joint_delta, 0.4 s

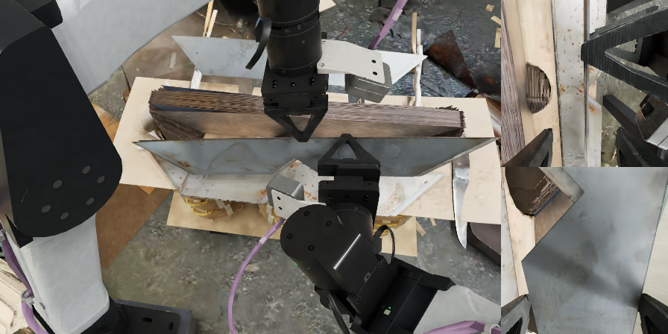R joints 60 78 14 29 54 -67, 252 -70 96, 94 0 -34, 33 13 93, 75. L joints -33 118 108 -88 16 56, 282 -7 152, -25 -17 -95, -97 -1 25, 43. Camera 48 -4 542, 38 13 -92, 14 -99 -8

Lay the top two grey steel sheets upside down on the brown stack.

R505502505550520518489 L500498484512501501499
